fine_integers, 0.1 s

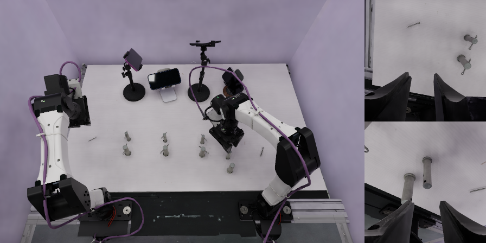R 224 -180 103, -1 -1 -100, 66 -76 0, 34. L 266 372 222, 49 10 -87, 21 -98 0, 30. Camera -183 13 960, 52 0 -85, 0 -100 0
22398,-17961,10340,29398,10984,-121,3431,26610,37155,22192,-29677,-3091,-7894,3030

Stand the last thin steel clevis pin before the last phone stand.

22453,-17885,10090,29403,10913,-112,3568,26611,37157,22204,-29674,-3090,-7918,3034
